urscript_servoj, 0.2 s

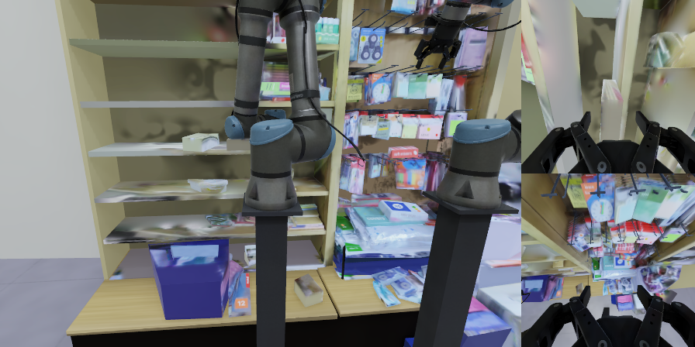R joints -73 -54 -112 -77 84 14, 371 -352 1025, 48 1 -88, 0 -100 0, 88. L joints -58 -100 -156 -105 -72 -92, 470 319 708, 98 20 -4, -3 -6 -100, 87. Camera -716 333 887, 97 -2 -25, -2 -100 0
servoj([-1.2818, -0.9389, -1.9583, -1.3487, 1.4628, 0.2493]) # right
rq_move(0) # right
servoj([-1.0201, -1.7404, -2.7291, -1.8397, -1.2481, -1.6108]) # left
rq_move(2) # left

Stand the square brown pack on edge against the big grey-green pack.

servoj([-0.9343, -1.7546, -2.7292, -1.8176, -1.1474, -1.6065]) # left
rq_move(0) # left
